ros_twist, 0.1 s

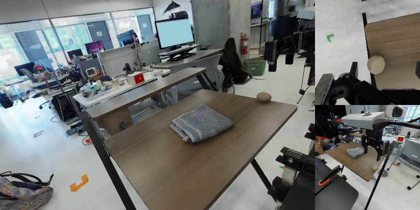R 501 -233 147, -3 0 -100, 18 98 -1, 88. Camera 285 416 341, 80 -45 -40, -56 -80 -21

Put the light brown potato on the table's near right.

twist: {linear: {x: 0.015, y: -0.020, z: -0.025}, angular: {x: 0.00, y: 0.00, z: 0.00}}
gripper: {position: 0.088}
